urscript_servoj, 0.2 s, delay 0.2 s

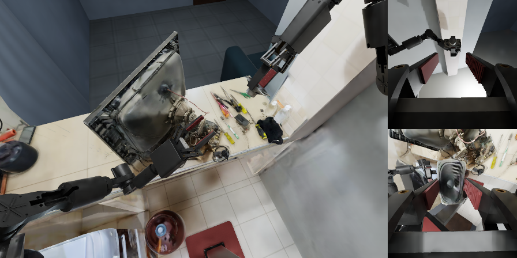R joints -19 50 88 -63 86 122 31, 521 -175 504, -13 55 -82, 19 -80 -57, 49. L joints 11 58 37 -74 92 90 -10, 477 1 424, 18 -85 50, 98 21 1, 60. Camera 228 127 864, 49 -16 -86, -32 -95 0
servoj([-0.3299, 0.8707, 1.5279, -1.1056, 1.5097, 2.1336, 0.5495]) # right
rq_move(109) # right
servoj([0.1954, 1.0138, 0.6463, -1.2873, 1.6124, 1.5748, -0.1660]) # left
rq_move(77) # left

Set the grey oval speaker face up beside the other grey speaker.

servoj([-0.3319, 0.8713, 1.5250, -1.1064, 1.5063, 2.1316, 0.5469]) # right
rq_move(122) # right
servoj([0.2245, 0.9658, 0.6563, -1.3171, 1.6446, 1.6152, -0.1618]) # left
rq_move(76) # left
